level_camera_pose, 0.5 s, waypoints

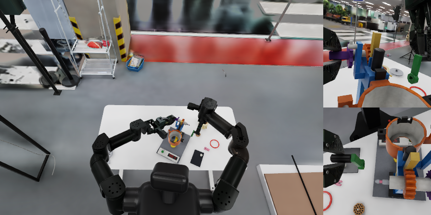R 282 1169 578, -16 92 -34, 41 38 83, 16. L 125 1184 702, 80 34 50, -18 92 -35, 16. Camera 1399, 2 83 56, 100 -2 0
R571792395484592466541538583016 L531796425580534550482592465016

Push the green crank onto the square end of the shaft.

R566791396483592466542538583000 L532796425580534549483592465000
